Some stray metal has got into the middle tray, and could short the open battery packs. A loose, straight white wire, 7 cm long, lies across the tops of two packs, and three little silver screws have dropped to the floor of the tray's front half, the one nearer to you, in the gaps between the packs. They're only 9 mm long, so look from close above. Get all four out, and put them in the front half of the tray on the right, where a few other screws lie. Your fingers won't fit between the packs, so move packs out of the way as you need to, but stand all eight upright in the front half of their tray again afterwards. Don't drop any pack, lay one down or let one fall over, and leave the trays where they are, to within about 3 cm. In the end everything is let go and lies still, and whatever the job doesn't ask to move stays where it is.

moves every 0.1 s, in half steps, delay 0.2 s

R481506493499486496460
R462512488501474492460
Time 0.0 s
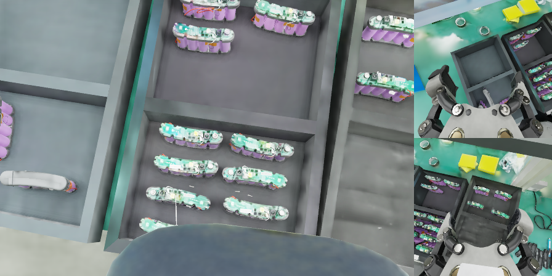C580 R599679299492559581599500510121e600689187 L406676332545560566584496445121e382676221

R430524476502452484460e531468453
R404532466500432476460e545454449
R392546454497424470460
R386544455500420472460
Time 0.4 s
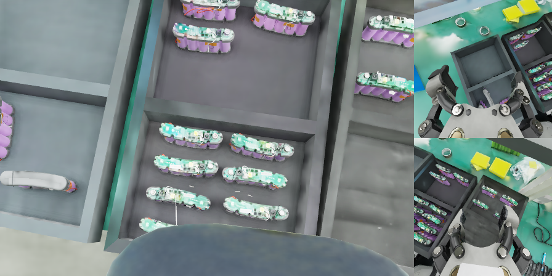C580 R588681296475558577593491537071e603686183 L406676332545560566584496445121e382676221

R382544456500418472464e543454514
R384542459500420472478e546448537
R384540457499418470491
R386538459501418469500
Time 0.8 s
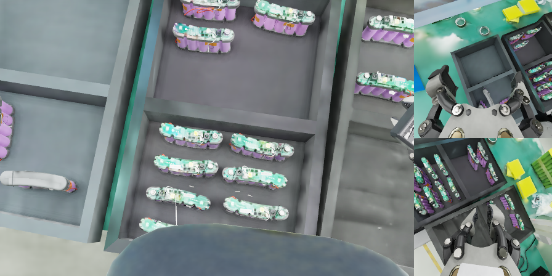C580 R564689288448566554553475581017e610678183 L406676332545560566584496445121e382676221

R387534461504418471500
R383532463504418473500e554350629
R390542456503412465500e535310663
R381552448504400459500e490292700
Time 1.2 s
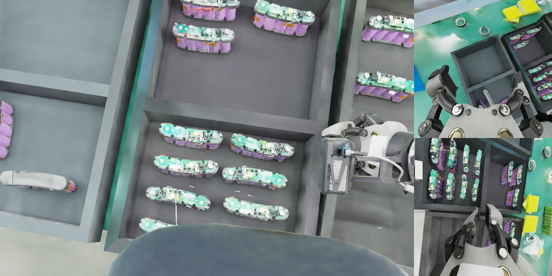C580 R540696280439575524499469595013e616669199 L406676332545560566584496445121e382676221

R371562439505384453500e433262735
R366572434505372443500e367248755
R374584430508364434500e294242754
R389592436513362427500e229254722
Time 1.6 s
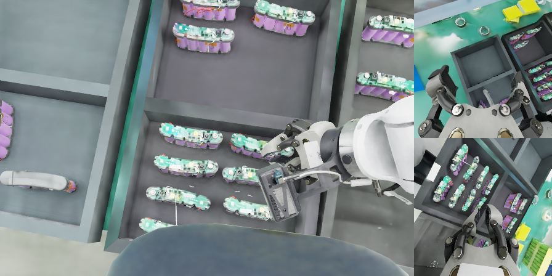C580 R521699275438578504465467588013e618654219 L406676332545560566584496445121e382676221

R409594449517372429500e189304659
R406586458517382439500e177376594
R418600456511408454500e226454546
R432616452507436469500e286514515
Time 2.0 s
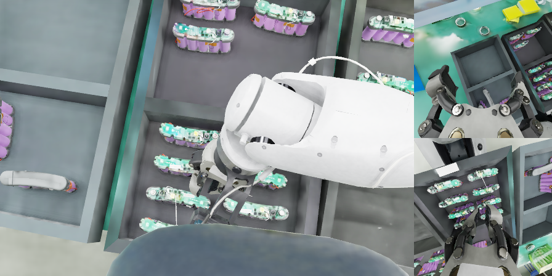C580 R494711263474592472407484533013e581623255 L406676332545560566584496445121e382676221

R465594459504470485500
R490566473501490496500
R498534490e477510497
R499512494e483496497
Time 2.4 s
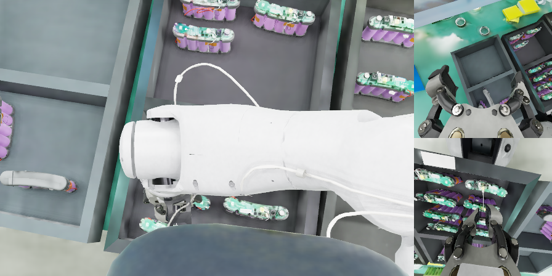C580 R483729256501596472400500496013e545620260 L406676332545560566584496445121e382676221

hold
hold
hold
hold
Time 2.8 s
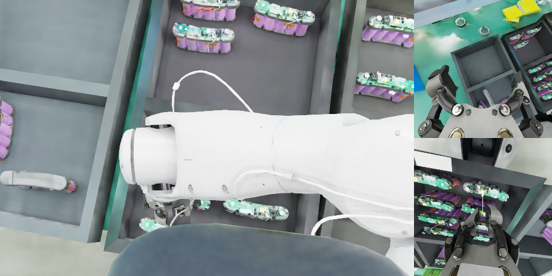C580 R482732255502596472400500495013e543622260 L406676332545560566584496445121e382676221

R501522494
R502542488
R503542483
R500530486e484514498
R499516492498500498487e486504498
R502506498500500498487
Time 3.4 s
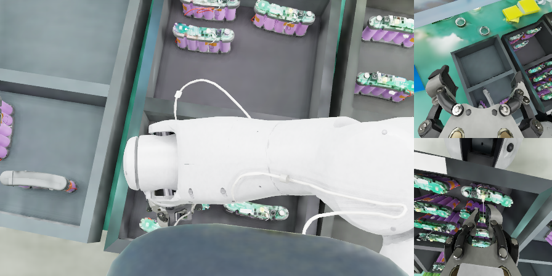C580 R483738253501596472400500496013e542625260 L406676332545560566584496445121e382676221

hold
hold
hold
hold
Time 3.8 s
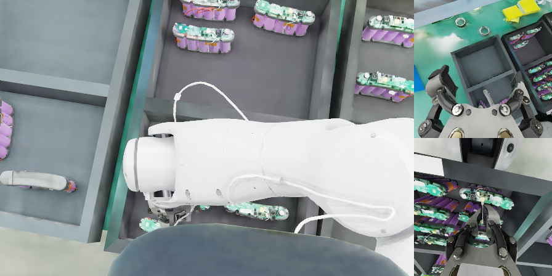C580 R483739253502596472400501496001e540625260 L406676332545560566584496445121e382676221

R502486498
R500470498
R498460502
R498460502
R498476502e495474495
R498490502e491484495
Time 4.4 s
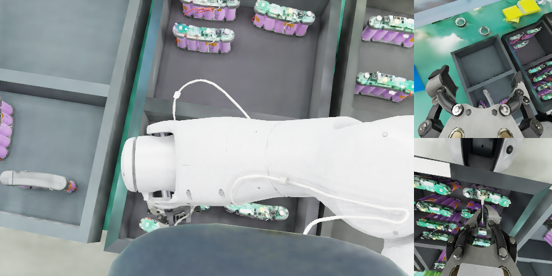C580 R483734252502596472400501496001e541622260 L406676332545560566584496445121e382676221

hold
hold
hold
hold
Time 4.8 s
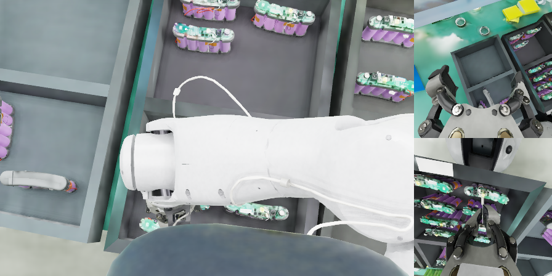C580 R483732253502596472400501496001e542619259 L406676332545560566584496445121e382676221

R517498503500508500499
R533494507500516500499
R576496521500536500499
R608498530500552500499e601466497
R637500535500562498499e619458486
R646498538502566498499
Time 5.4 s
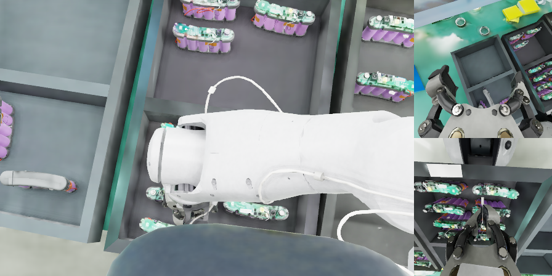C580 R492732254496596472401500514001e552617259 L406676332545560566584496445121e382676221

R649498538500568500499
R647496536500568500499
R647496536500570500499
R645498536500570500499
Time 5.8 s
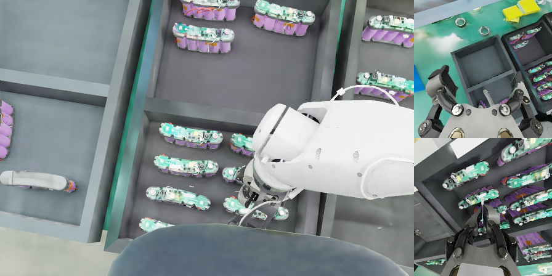C580 R521732262484596476418501557001e577611254 L406676332545560566584496445121e382676221

R647500536500570500499
R645498536500568500499e608512414
R641518537502568500499e597532420
R635538536502566502499
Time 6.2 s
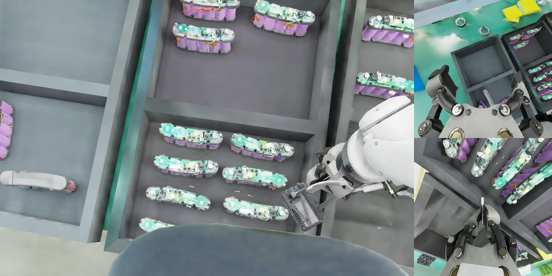C580 R550732268475596486454502589001e598609242 L406676332545560566584496445121e382676221

R605582522500550500499
R575616515500536498499
R538614496496518501499e505588517
R517596493496506501499e498580516
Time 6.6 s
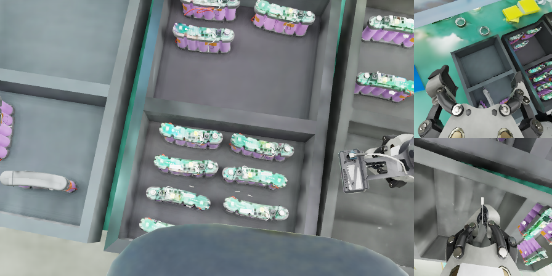C580 R574742275472596499492499600001e611618232 L406676332545560566584496445121e382676221

R503564495
R499540496
R498518500500500500521
R500506502500500500521
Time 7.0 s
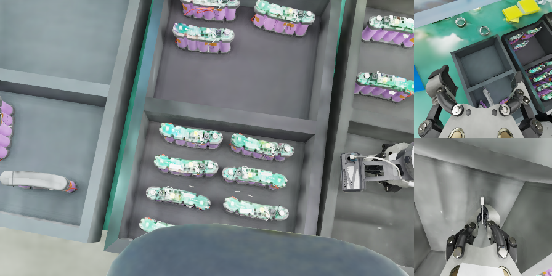C580 R578759274472596498498501600001e610631236 L406676332545560566584496445121e382676221

R500500502502500500515
hold
hold
hold
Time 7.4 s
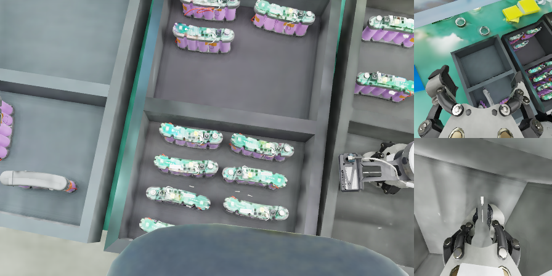C580 R577760274472596499498501600021e610632236 L406676332545560566584496445121e382676221

hold
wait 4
R498478500500500500518
R498456500500500500518
R484418500500502500511
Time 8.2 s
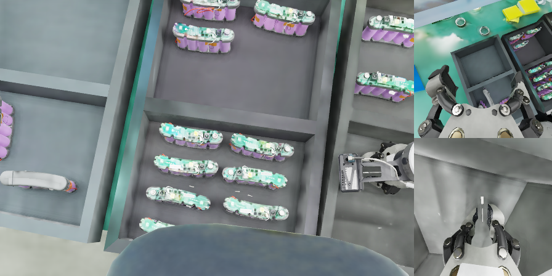C580 R578759275472596499498500600024e610631235 L406676332545560566584496445121e382676221

R471390498
R433388500500504502500
R407402498500508500500e505460479
R378436495502508500500e489484510
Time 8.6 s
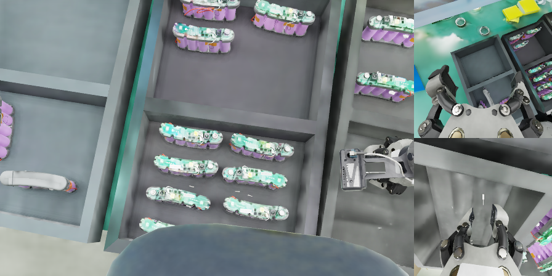C580 R573743274473596499500501600038e613622231 L406676332545560566584496445121e382676221

R360464495502508502500
R354488484498506498500
R354500482498506498500
R363504481498506498500e441536566
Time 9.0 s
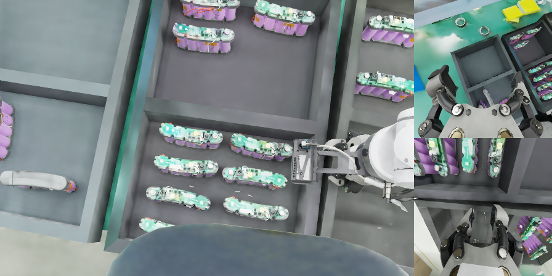C580 R550731275474596503509500600038e609617234 L406676332545560566584496445121e382676221

R376504481498504498500e444544557
R408510484
R444518488498500500500
R477514493
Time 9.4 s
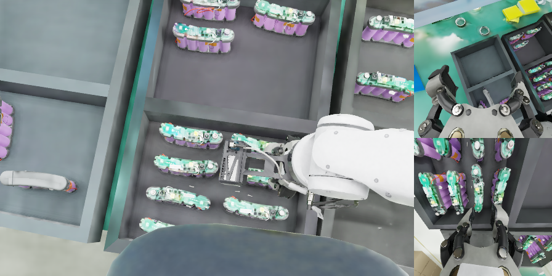C580 R525731273475597504515500599038e598622246 L406676332545560566584496445121e382676221

R489506494
hold
hold
hold
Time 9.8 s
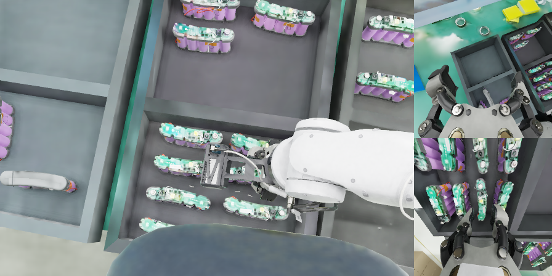C580 R520733272475597503515500599038e593625250 L406676332545560566584496445121e382676221

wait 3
R500520498
R499538496
R501554494
R501560496
R501546496
R501528496e502528500
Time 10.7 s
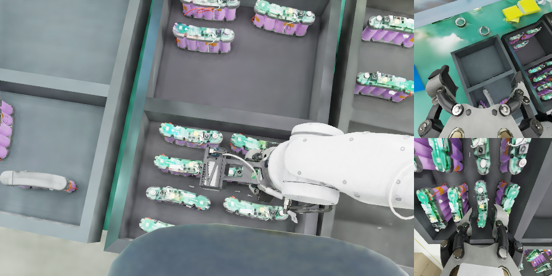C580 R519741272475597504515500599038e592629251 L406676332545560566584496445121e382676221

R500512498500500500462e506516497
R500504498498502502462
R500500500498500502473
R500500500500500500472
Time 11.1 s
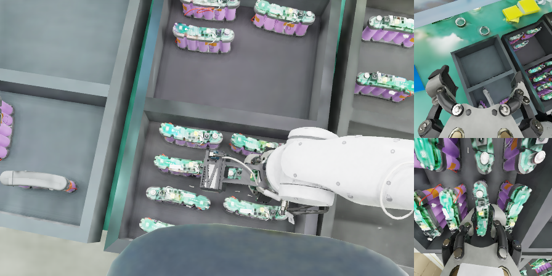C580 R519746271476597503515501599028e591633252 L406676332545560566584496445121e382676221

R500500500500500500472
R500484500
R500468500
R498472502
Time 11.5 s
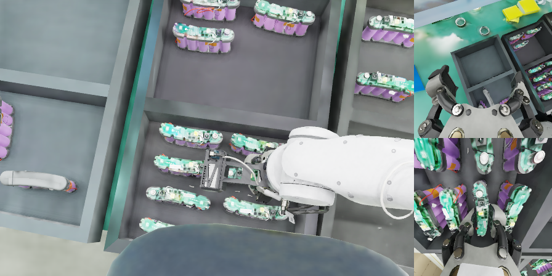C580 R520746271475597503516501599028e591633252 L406676332545560566584496445121e382676221

R497486505
R498496502
R498496502
R498496502
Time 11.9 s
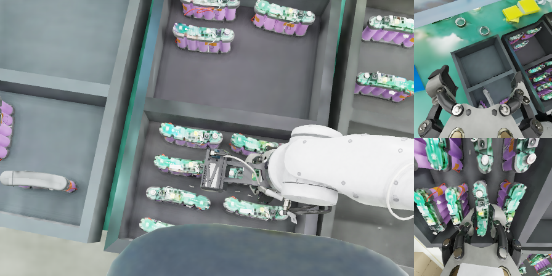C580 R520742271475597503516501599028e592631251 L406676332545560566584496445121e382676221

R498496502
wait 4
R500478500
R500458500
R502418512
R505390517
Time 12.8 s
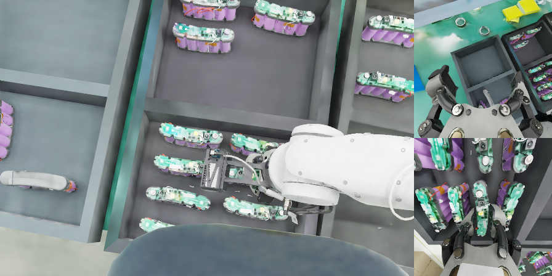C580 R520739271475597502515502599028e593629250 L406676332545560566584496445121e382676221

R511386557e530456471
R520398588e521472479
R529438623504504501490
R533470637
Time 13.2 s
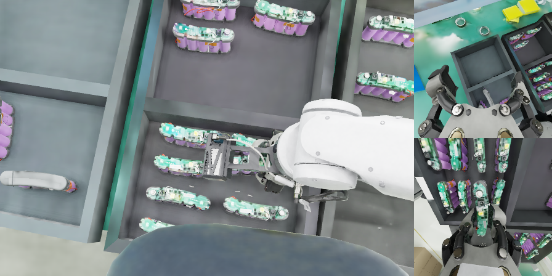C580 R521720276475597501514503599028e597621247 L406676332545560566584496445121e382676221

R534514630
R531542621e465558534
R523572583e468574531
R513590555
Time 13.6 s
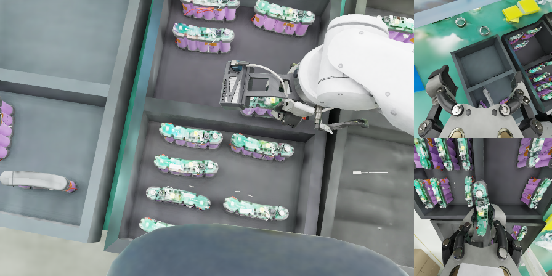C580 R528715302475597503514501599028e594622249 L406676332545560566584496445121e382676221

R501602522
R501604508
R501592496
R501574496e484556502
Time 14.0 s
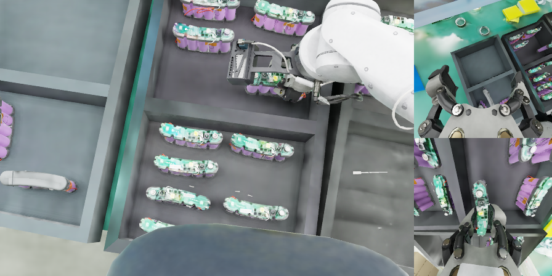C580 R530732312475597504516500599028e588635254 L406676332545560566584496445121e382676221

R500548498e492542499
R495530497
R496514499
R498506500
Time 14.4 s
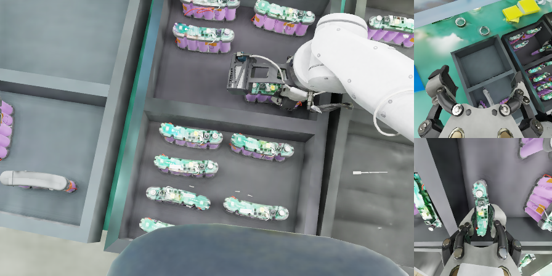C580 R531745312475597503516501599028e585644254 L406676332545560566584496445121e382676221

hold
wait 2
R500502500500500500514
R500502500500500500509
R500502500500500500507
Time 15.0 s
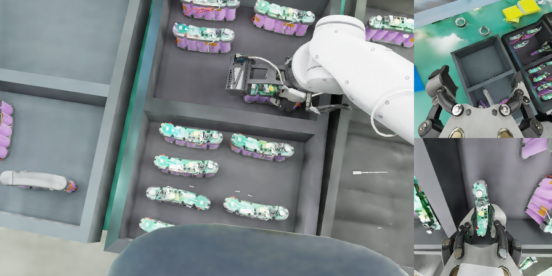C580 R530746312475597503516501599029e585645254 L406676332545560566584496445121e382676221

hold
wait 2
R502476498
R502452500
R500428502
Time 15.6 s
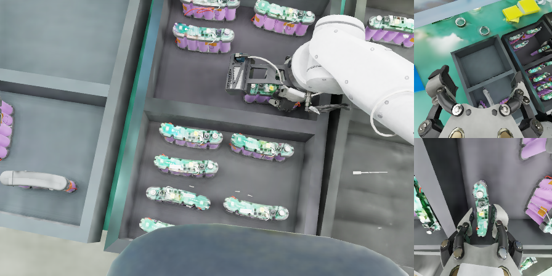C580 R530745312475597503515501599037e585644254 L406676332545560566584496445121e382676221

R498420498
R490446463
R483476428
R474494383498500500500e559510463
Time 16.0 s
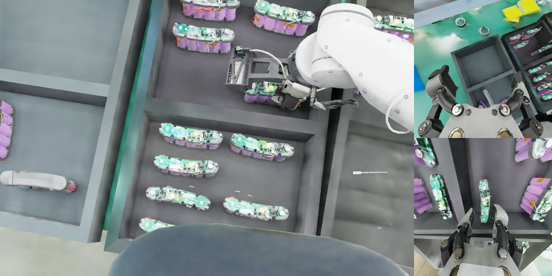C580 R530733310475597503516501599037e589638253 L406676332545560566584496445121e382676221

R471498363e560522456
R463498350498502502500
R464498348
R469500355498500502500
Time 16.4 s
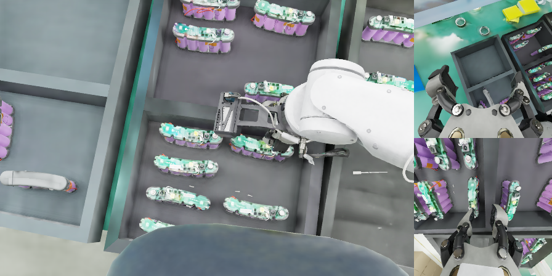C580 R524732288476597504518500598037e599639247 L406676332545560566584496445121e382676221

R473502365e522534474
R481508404e512536484
R482514438
R494510475
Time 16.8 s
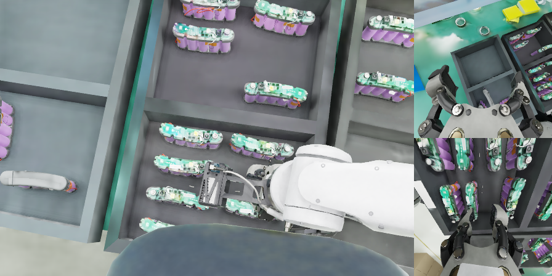C580 R519732262476597505519500598037e604642242 L406676332545560566584496445121e382676221

R498504486
hold
hold
R500520498
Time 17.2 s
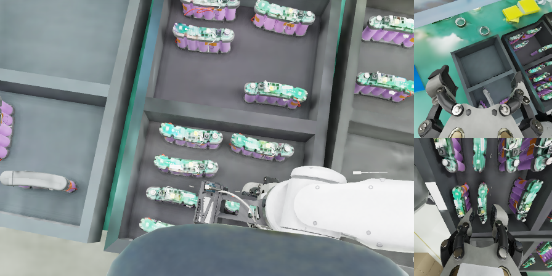C580 R517733256475597504518501598037e604645241 L406676332545560566584496445121e382676221

R500538498500502500500
R502554498
R502558498
R501544496
R501526496
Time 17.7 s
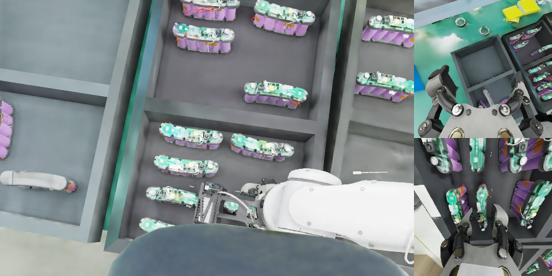C580 R517741257475597505519500598037e603648242 L406676332545560566584496445121e382676221

R500512498500500498463
R502504500500500498463
R502502500500500500471e503508495
R502502500500500500471e503508493
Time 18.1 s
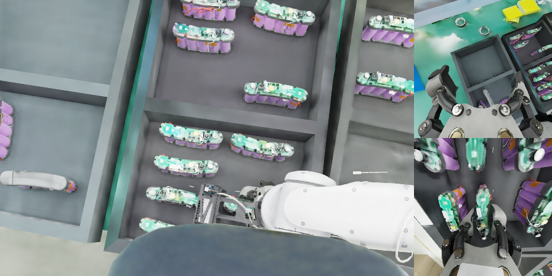C580 R517745256475597504519500598029e601651242 L406676332545560566584496445121e382676221

R502502498498500500471
R502486498
R502470498
R498472502
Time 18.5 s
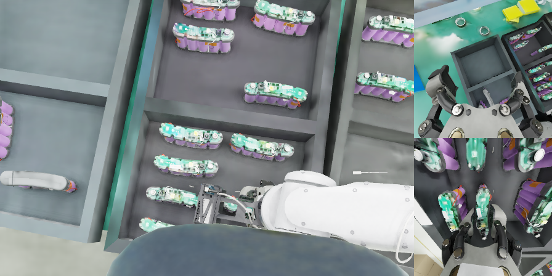C580 R517745256476597504519501598029e602651241 L406676332545560566584496445121e382676221

R497486507
R499496504
R498496502
R498496502
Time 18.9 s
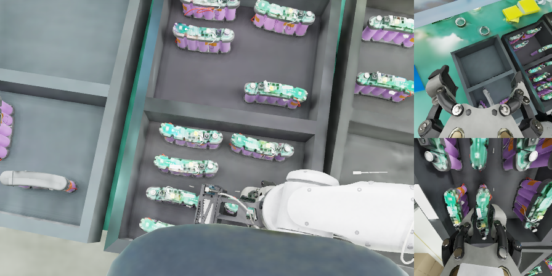C580 R517742256476597503519501598029e603650241 L406676332545560566584496445121e382676221

R499496504
R498496502
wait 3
R500476502
R500452502
R491412522
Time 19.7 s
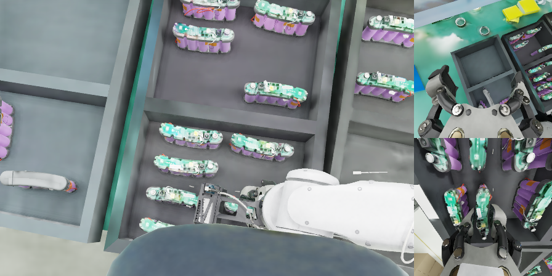C580 R517741256476597503519501598030e603649241 L406676332545560566584496445121e382676221

R487384536
R472388581506498501490e485466521
R462406609e465476534
R452444633
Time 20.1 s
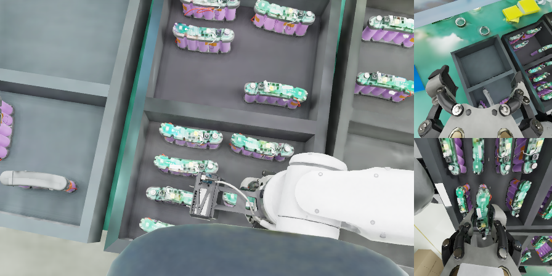C580 R516724260476597502518503598030e603642243 L406676332545560566584496445121e382676221

R447472640502498502490
R449492641
R447496642
R446510638502500500490
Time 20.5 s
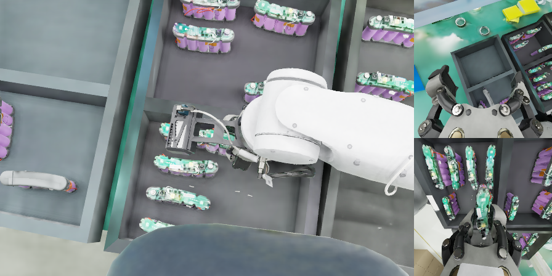C580 R507714286475597503517501599030e591640251 L406676332545560566584496445121e382676221

R445522632
R460556593
R473584559500500500490
R489608520
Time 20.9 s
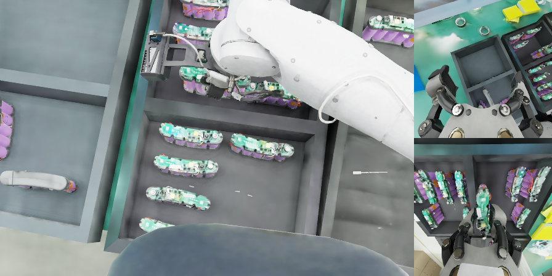C580 R497716313475597504516500599030e571642259 L406676332545560566584496445121e382676221

R497612505e460568488
R499600496e468564487
R497586492
R495554495
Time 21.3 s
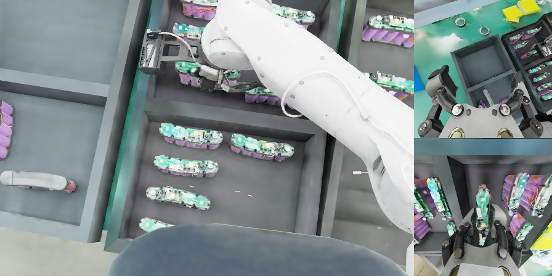C580 R496736319476597504515499599030e560651259 L406676332545560566584496445121e382676221

R499534494
R500516498
R502508498
hold
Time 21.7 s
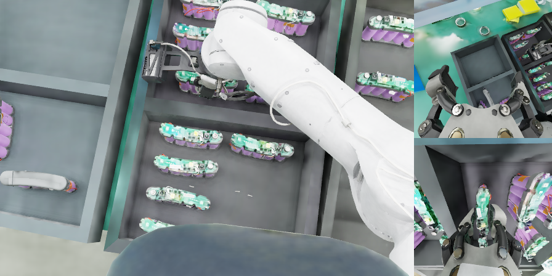C580 R495745318475597503516501599030e556657258 L406676332545560566584496445121e382676221

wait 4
R502502500500500500514
R502502500500500500510
R500502500500500500508
hold
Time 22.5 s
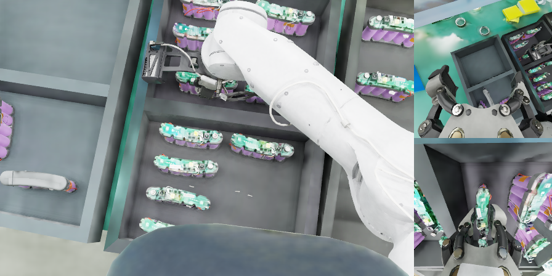C580 R495745318475597503515501599034e556657258 L406676332545560566584496445121e382676221

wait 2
R500480500
R500458500
R500432502
R502418502
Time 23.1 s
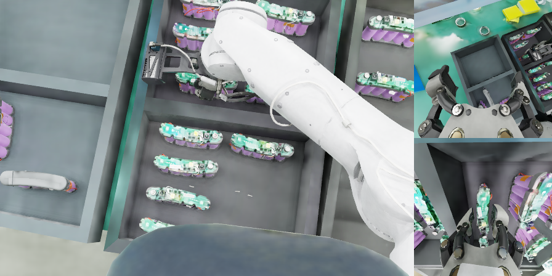C580 R495744317475597503515501599039e557657258 L406676332545560566584496445121e382676221

R513442478502502502473
R523470454502504502473
R541492413500506502483
R552496389500508502500e617522458
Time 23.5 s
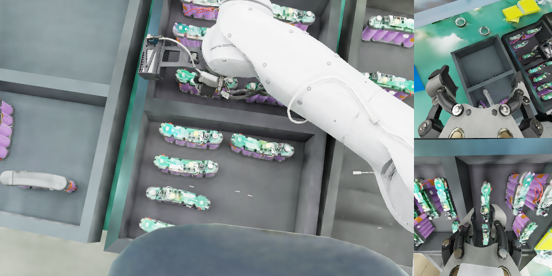C580 R496732314475597504517500599022e566652258 L406676332545560566584496445121e382676221

R559500373498508502500e617528444
R555500370499510504500
R557512372498510502500
R557526372498508502500
